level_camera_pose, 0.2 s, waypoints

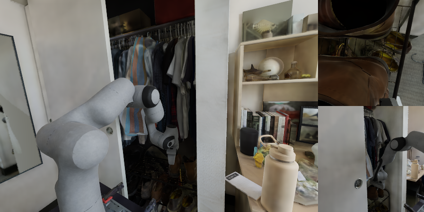R 76 572 901, 2 99 15, -24 15 -96, 13. Camera 490, -1 17 99, 100 6 0
R519643475502599515476515404013

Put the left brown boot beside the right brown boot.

R520645476503599517468517407000
